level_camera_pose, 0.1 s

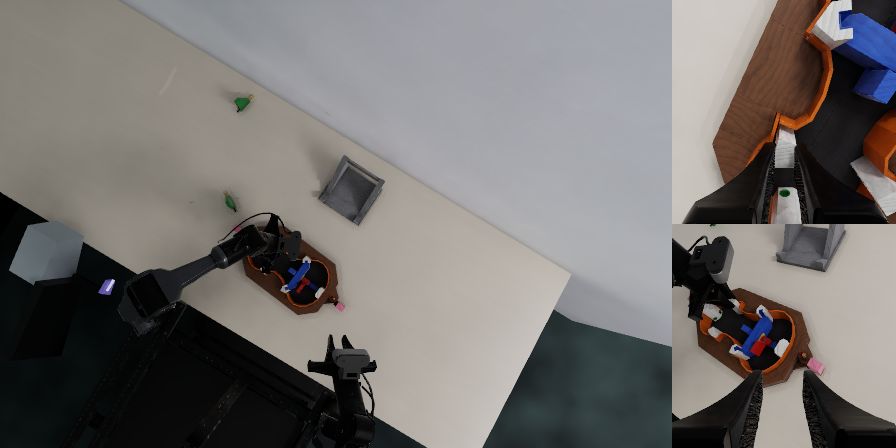R -2 1070 -200, -17 72 67, 95 29 -7, 29. L -177 1254 42, 16 99 -1, -15 1 -99, 15. Camera 1314, -1 100 8, 100 1 0
R500767200483572567595529493029 L456814260516599499485501401015

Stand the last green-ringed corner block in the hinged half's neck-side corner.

R500767200483572567595529493030 L457814260518598498486501401000
